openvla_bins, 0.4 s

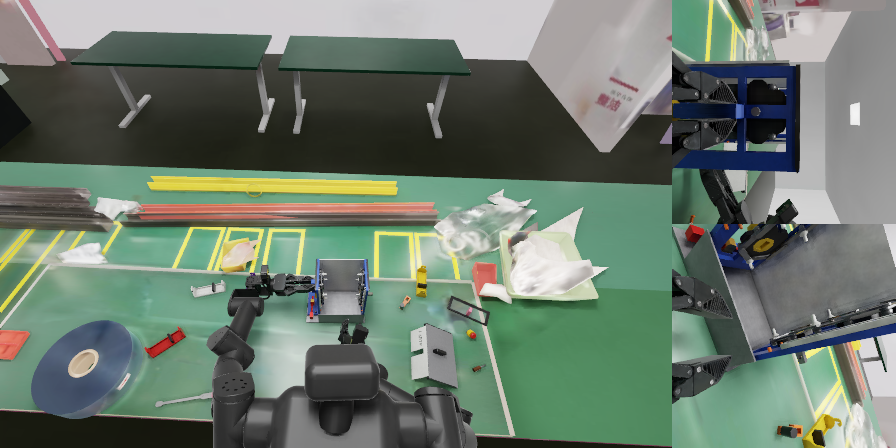R 75 409 1276, 10 -32 94, 94 34 2, 46. L -93 242 1273, 100 -4 -3, 1 76 -65, 18. Camera 1324, 1 -64 -77

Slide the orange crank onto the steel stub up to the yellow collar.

166 127 126 134 139 132 109 128 127 128 129 129 129 7
